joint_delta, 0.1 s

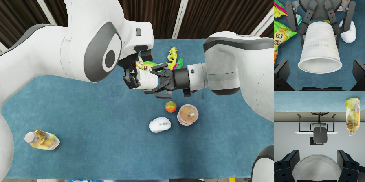R joints 14 7 -14 -142 80 99 -13, 425 -25 232, -5 97 -26, -100 -5 0, 52. L joints -25 -17 1 -135 -16 124 25, 422 10 333, 2 -26 -97, -100 -6 0, 85. Camera 148 -6 864, 36 2 -93, 2 -100 -2

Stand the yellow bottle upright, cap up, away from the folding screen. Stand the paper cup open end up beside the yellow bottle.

R500497500496500501500499 L504497499499500495501501
